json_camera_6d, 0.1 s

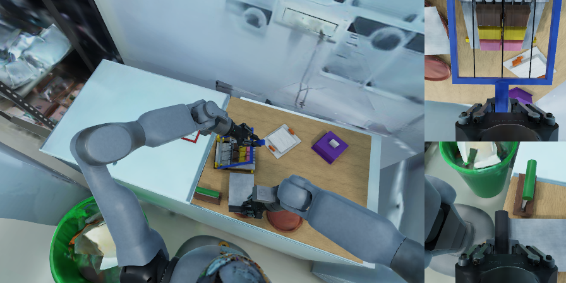R 117 262 896, -40 40 83, 8 -88 47, 24. L 192 7 955, 77 33 54, 9 -90 42, 22. Camera 1068, 0 -42 -91
{"right": {"position": [0.117, 0.262, 0.896], "rotation": [-0.915, -0.251, -0.316, 0.081, -0.882, 0.465], "gripper": 0.024}, "left": {"position": [0.192, 0.007, 0.955], "rotation": [-0.628, 0.271, 0.730, 0.094, -0.904, 0.416], "gripper": 0.022}}

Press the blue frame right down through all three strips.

{"right": {"position": [0.116, 0.262, 0.896], "rotation": [-0.915, -0.252, -0.316, 0.081, -0.881, 0.466], "gripper": 0.000}, "left": {"position": [0.212, 0.022, 0.979], "rotation": [-0.698, 0.233, 0.677, 0.102, -0.903, 0.417], "gripper": 0.012}}
